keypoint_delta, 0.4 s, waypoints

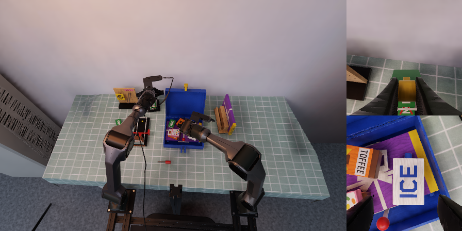R 81 932 448, 13 93 36, 92 1 -38, 65. L -145 877 671, -7 70 71, 99 -1 10, 16. Camera 1053, -2 86 50, 100 2 0

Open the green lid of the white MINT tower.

R501501500497500500505499496 L496487543492502497503502497
